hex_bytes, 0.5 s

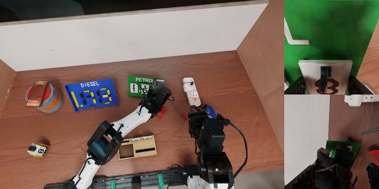R 204 614 217, 0 50 86, 19 85 -49, 58. L 67 786 415, 9 59 80, 99 0 -12, 43. Camera 878, -2 89 45, 100 2 0

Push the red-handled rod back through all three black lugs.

9268438C16947A453363884E7FB6C081D8387FD654
